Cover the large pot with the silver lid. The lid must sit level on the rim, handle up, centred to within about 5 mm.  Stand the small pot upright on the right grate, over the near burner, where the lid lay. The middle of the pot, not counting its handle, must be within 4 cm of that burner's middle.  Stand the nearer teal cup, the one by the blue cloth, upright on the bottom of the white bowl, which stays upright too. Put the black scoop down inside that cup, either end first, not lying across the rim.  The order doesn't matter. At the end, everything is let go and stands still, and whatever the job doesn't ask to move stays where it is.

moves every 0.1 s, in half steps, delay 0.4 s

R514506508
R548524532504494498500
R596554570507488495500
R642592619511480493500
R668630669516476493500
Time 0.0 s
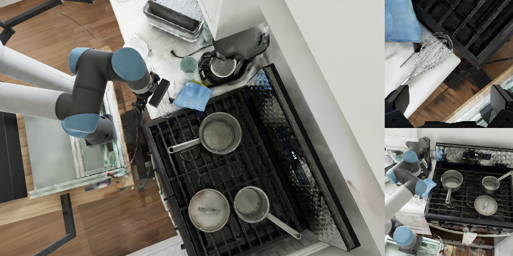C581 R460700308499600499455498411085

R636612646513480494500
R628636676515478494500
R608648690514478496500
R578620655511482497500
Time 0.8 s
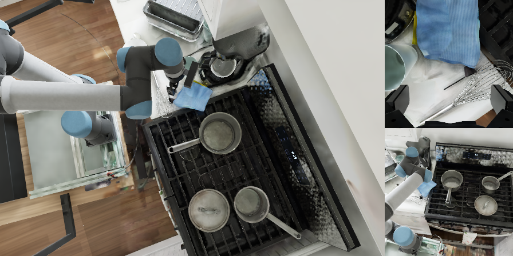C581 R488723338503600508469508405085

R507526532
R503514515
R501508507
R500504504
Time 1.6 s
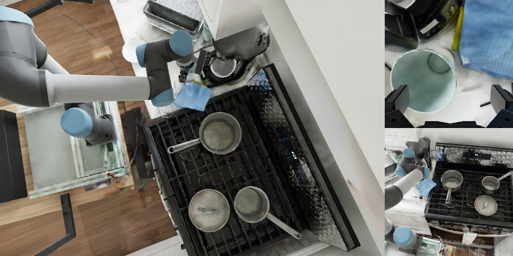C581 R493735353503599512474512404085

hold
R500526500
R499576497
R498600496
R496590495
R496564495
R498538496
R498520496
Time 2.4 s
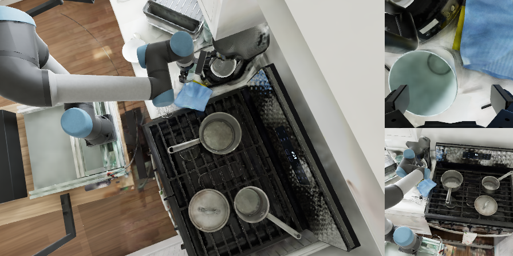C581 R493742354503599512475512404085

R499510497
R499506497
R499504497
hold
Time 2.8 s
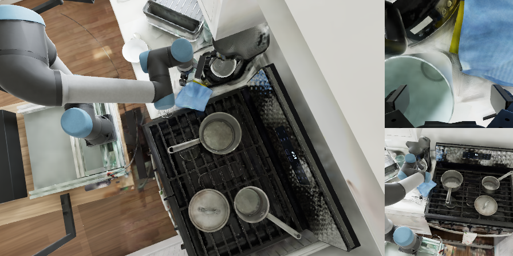C581 R493748353503599512475512404085

hold
hold
R500498500500500500460
R500498500500500500460
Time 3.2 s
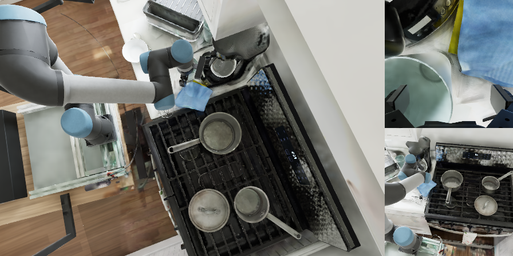C581 R493748353503599512474512404085

R500498500500500500460
hold
R500498500500500500460
R500498500500500500460
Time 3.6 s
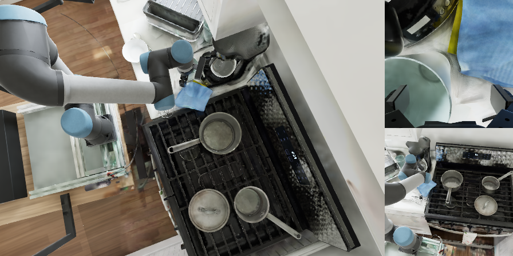C581 R493749353503599512474512404085

R500498500500500500460
R502498501500500500460
R502498501500500500463
R502498501501500498477
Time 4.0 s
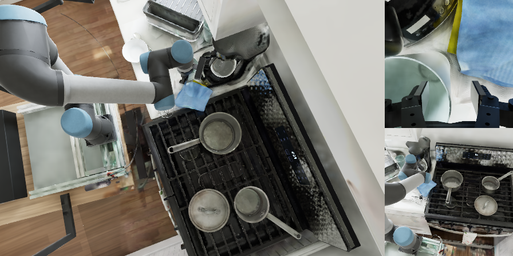C581 R493749353503599512474512404045

R502498501501500498491
R502498501500500500495
hold
hold
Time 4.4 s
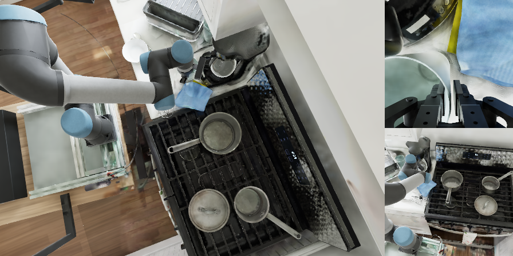C581 R493749353503599512474512404005

hold
hold
hold
hold
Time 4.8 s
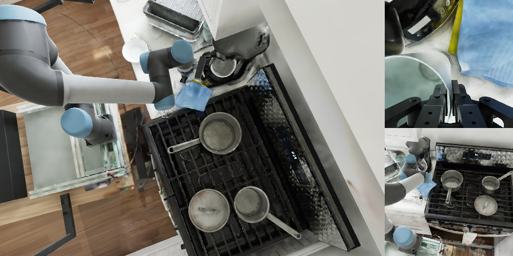C581 R493748353503599512474512404004

hold
R500490500
R500478500
R500466500
R500456500
R500452500
R500460500
R500460500
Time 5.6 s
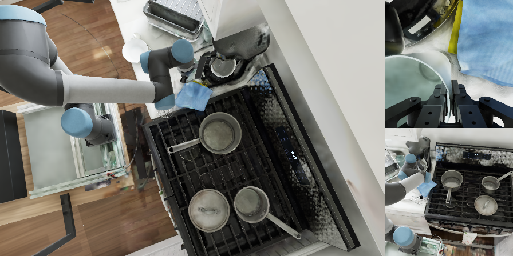C581 R493746353502599512474512404004

R500458500
R500454500
R500450500
R500448500
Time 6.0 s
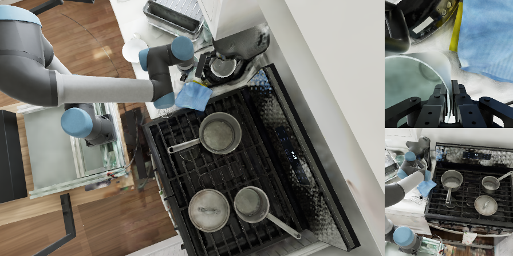C581 R493742353502599512474512404004

R500460500
R500472500
R500482500
R500490500
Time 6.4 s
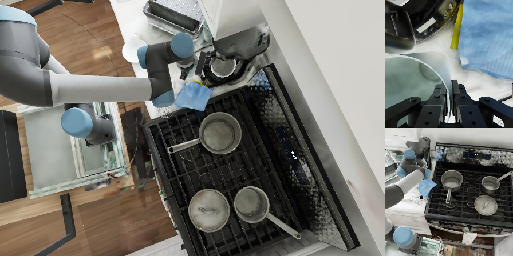C581 R493736353502599512474512404004

R500492500
R500496500
hold
hold
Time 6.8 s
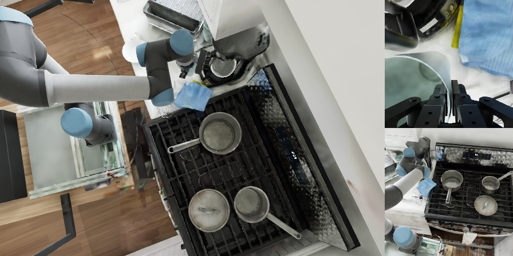C581 R493734353502599512474512404004

hold
hold
hold
R482500515
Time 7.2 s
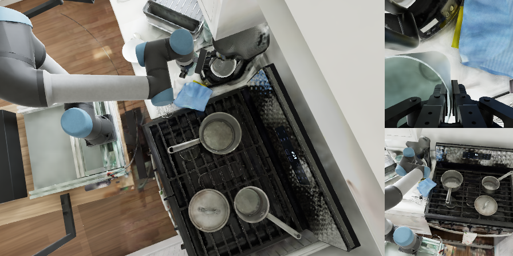C581 R492733354503599512474512404004

R433500554
R361500603
R277502645
R303502625
R252506629
R310506588
R267510586
R244512574
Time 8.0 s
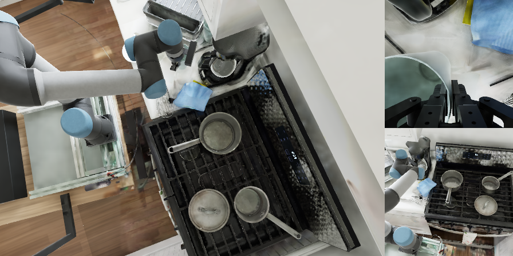C581 R473733368503599512474512404004

R290512554
R295514538
R339512521
R386510511
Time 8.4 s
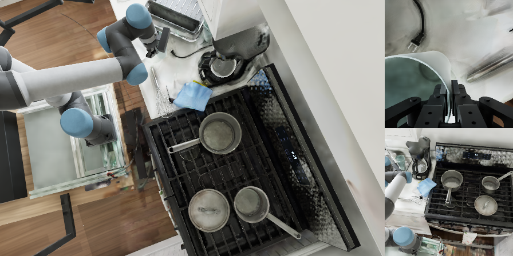C581 R450734378503599512474512404004

R426508504
R460504502
R479504500
R489502499
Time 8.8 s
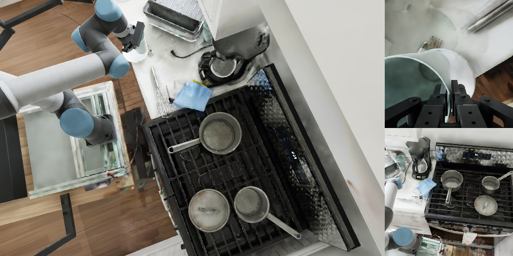C581 R427735383503599512474512404004

R494502499
R496502500
hold
hold
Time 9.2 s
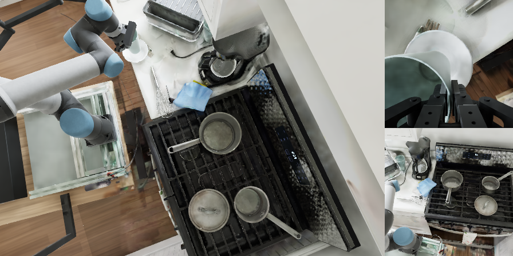C581 R422735383503599512474512404004

hold
hold
hold
R502522501
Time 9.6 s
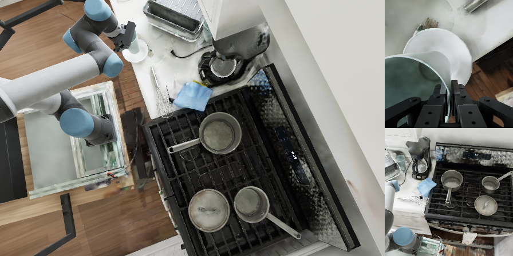C581 R421736383503599512474512404004

R502562501
R500582500
R501572498
R499552497
R499530497
R500516500
R500508500
hold
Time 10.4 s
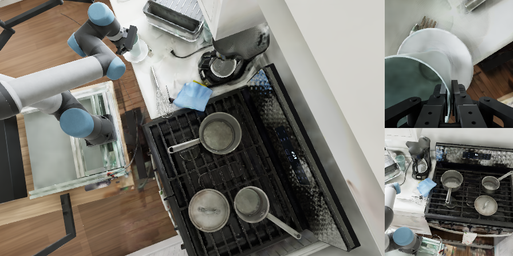C581 R421744383503599512474512404004

hold
hold
R500502500
R500508500
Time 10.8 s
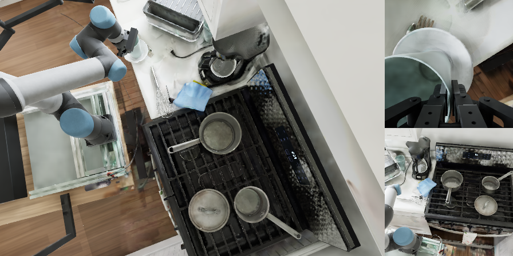C581 R421746383503599512474512404004

R500506500500500500514
R500506500501500498514
R500504500501500498514
R500502500500500500514
R500500500500500500507
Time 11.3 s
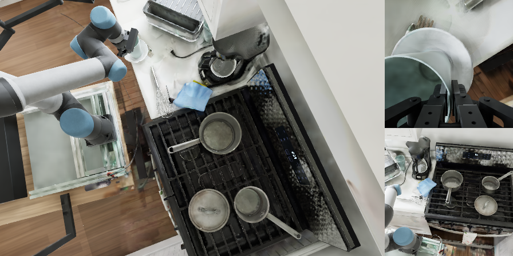C581 R421746383503599512474512404004

hold
hold
hold
hold
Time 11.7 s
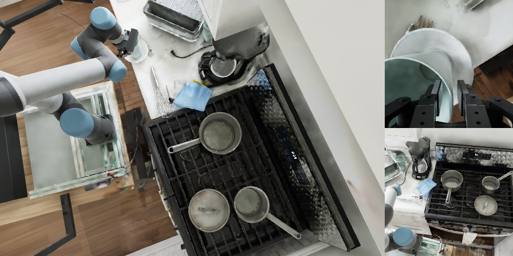C581 R421747383503599512474512404018

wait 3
R500486500
R501474498
R500464496
R500456496
R498452495
R498452495
R498454495
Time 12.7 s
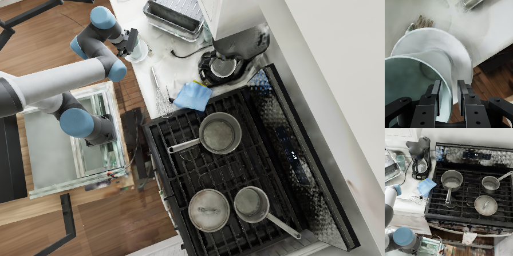C581 R421745383503599512474512404018

R498454495
R501454494
R501452494
R501450494
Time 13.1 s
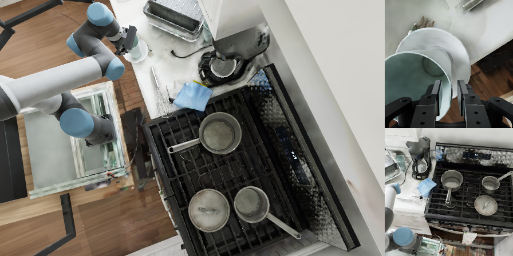C581 R421740382503599512474512404018

R499450493
R499450493
R498454495
R500466496
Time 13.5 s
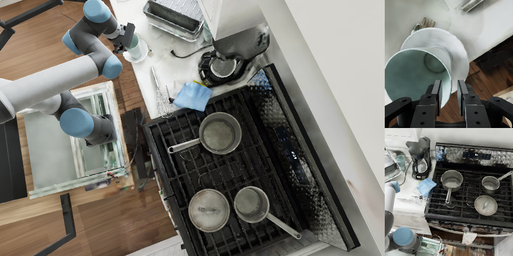C581 R421734381503599512474512404018

R501476498
R501486498
R501492498
R501496498
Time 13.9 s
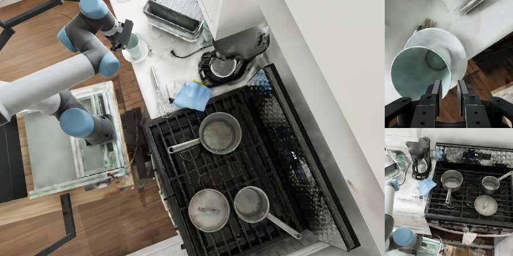C581 R421729381503599512474512404018

hold
hold
hold
hold
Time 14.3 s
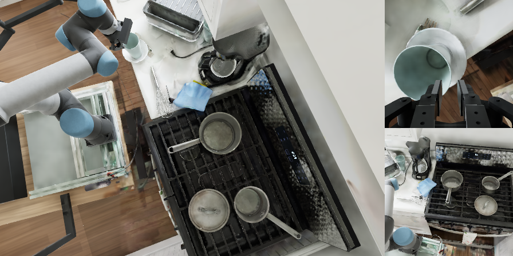C581 R421727381503599512474512404018

hold
R508506498497504498500
R527522488490516497500
R560544472480534495500
R592568451468556491500
R624592428458574485500
R647608406450590479500
R661618387445600471500
R663620374442604465500
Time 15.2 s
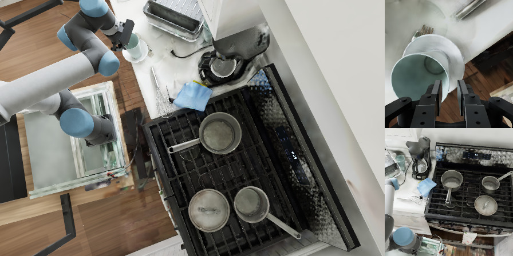C581 R427731377506600504463506407018

R658616367442602460500
R645608366444594457500
R626594376449582455500
R601576394458568460500
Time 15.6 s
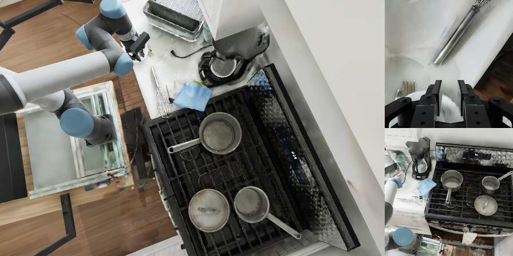C581 R443743367512598482434494425018

R573556420468548468500
R547536449480532479500
R527522469486518488500
R513512485492510493500
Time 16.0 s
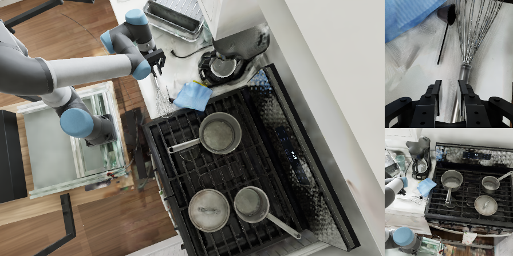C581 R460755351516588455410494457018

R507508492498504496500
R502504497
R501504498
hold
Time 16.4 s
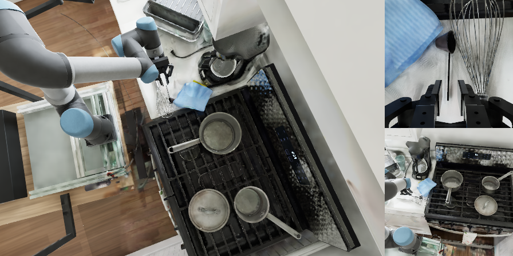C581 R465759345517582446405499470018

hold
hold
hold
hold
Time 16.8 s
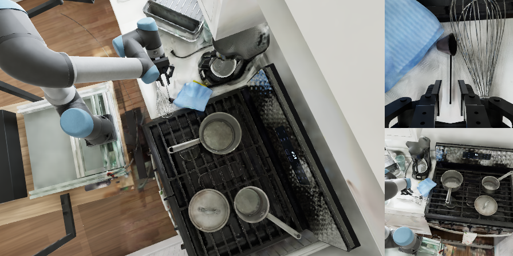C581 R466760345517582446405500470018

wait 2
R501516498500502500500
R503550495500504500500
R504566493500506500500
R504560493500506500500
R501544494
R499526497
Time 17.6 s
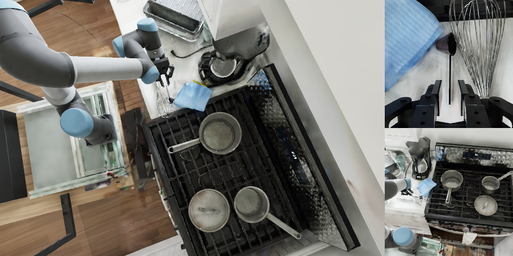C581 R466762345517582445404500471018

R501512498
R500506500
hold
R500504500
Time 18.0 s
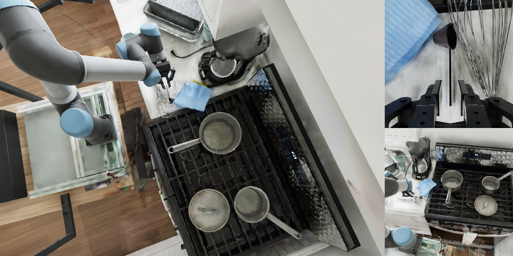C581 R466768344516582445404500473018

R500508500
R500506500500500500482
R500504500500500500482
R500502500500500500482
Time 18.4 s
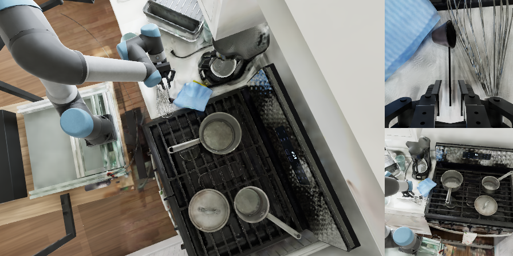C581 R466769344516582445404500473018

hold
R500500500500500500493
hold
hold
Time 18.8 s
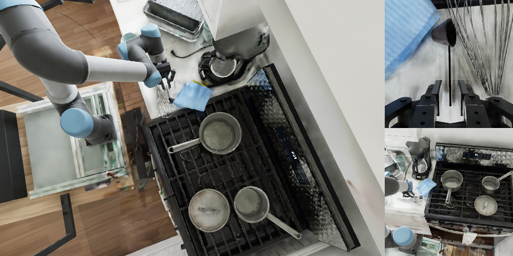C581 R466769344516582445404500473007

hold
hold
hold
hold
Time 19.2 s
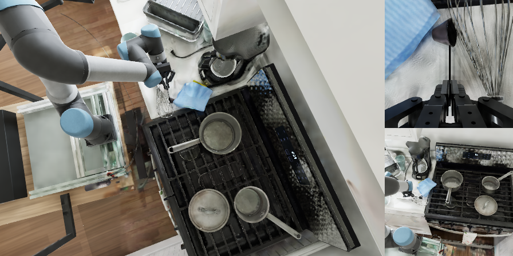C581 R466769344515582445404500473003

hold
R498496508
R497492514
R495488520
R495488520
R495478520
R497468521
R497460521
R497454521
R497450521
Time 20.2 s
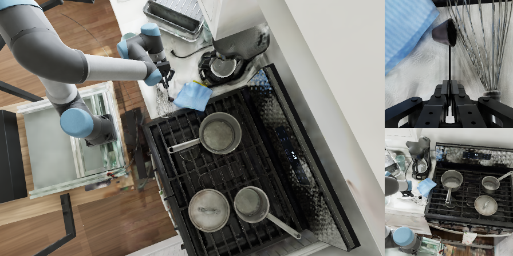C581 R465769345515582445404499473003

R499458518
R499470513
R501480510
R501486507
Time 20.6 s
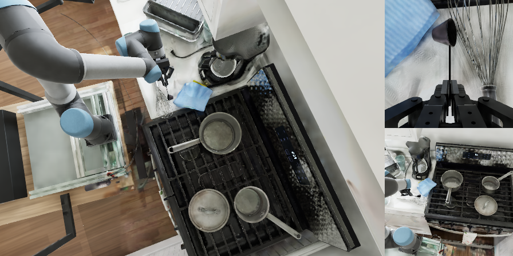C581 R464764348515582444404499473003

R502490505
R502492505
R502494504
R502496504
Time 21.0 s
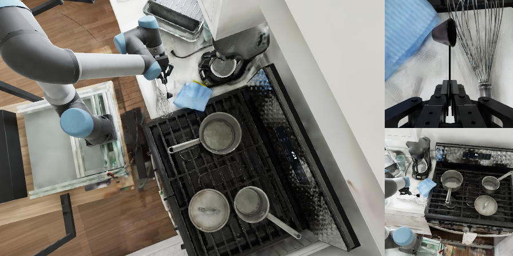C581 R464762348515582444404499473003

hold
hold
hold
hold
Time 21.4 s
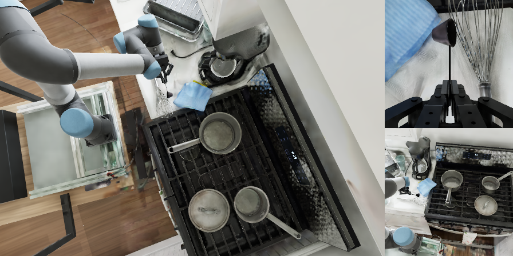C581 R464761349515582445404500473003

hold
R496500502501500503497
R490496510507498508497
R479488525513496517497
R465474542524492527497
R449460561534488538497
R434440580545484546497
R420420597555480552497
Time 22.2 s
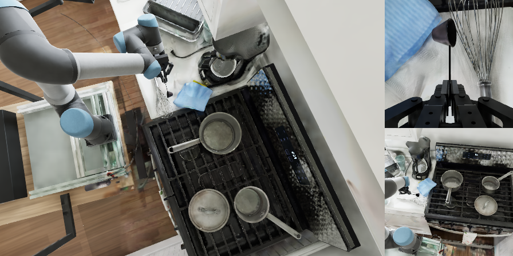C581 R464760350514583446404499473003

R406396610565478555497
R394372622572474555497
R387350627581472553497
R382330631584470550497
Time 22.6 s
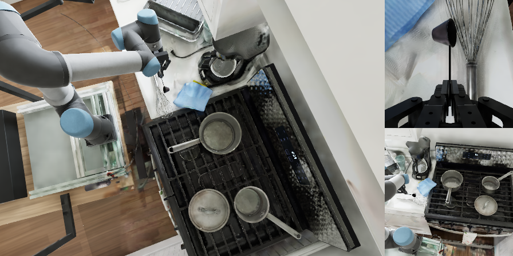C581 R456754360500593463407486465003

R380314627587470545497
R384302620587470538497
R388300609583472531497
R398308594577476526497
